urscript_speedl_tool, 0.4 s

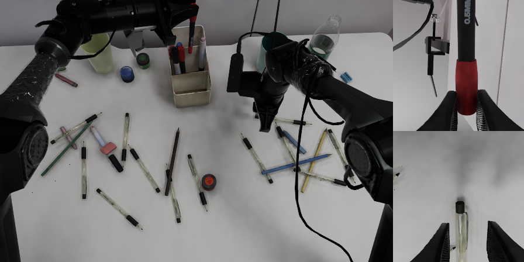R 154 780 390, -3 100 9, 15 -8 99, 25. L -11 576 506, 91 25 34, -37 8 93, 14. Camera 838, 0 92 39, 100 0 0

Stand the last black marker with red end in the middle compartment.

speedl(in_tool([0.000, 0.000, 0.000, 0.00, 0.00, 0.00]), a=5) # right
rq_move(191) # right
speedl(in_tool([0.132, 0.014, 0.034, 0.20, 0.01, 0.04]), a=5) # left
rq_move(255) # left
